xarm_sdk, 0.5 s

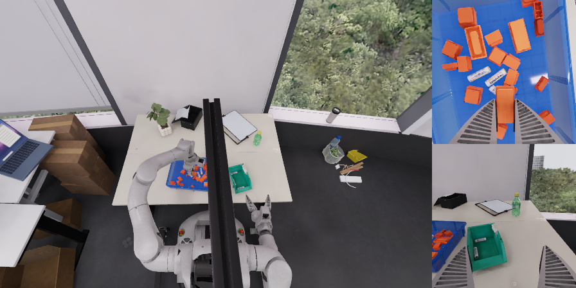R 356 -267 191, 93 -2 -37, -2 -100 0, 119. L 577 142 66, 0 0 -100, -97 25 0, 29. Camera -92 4 1378, 57 -2 -82, -1 -100 2
right.set_servo_cartesian([356.3, -267.1, 190.8, 179.9, -68.4, -1.1])
right.set_gripper_position(845)
left.set_servo_cartesian([577.2, 142.1, 66.3, -179.9, 0.0, -104.6])
left.set_gripper_position(204)

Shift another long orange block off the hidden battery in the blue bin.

right.set_gripper_position(844)
left.set_servo_cartesian([540.8, 166.2, 52.8, -180.0, -0.1, -104.6])
left.set_gripper_position(124)
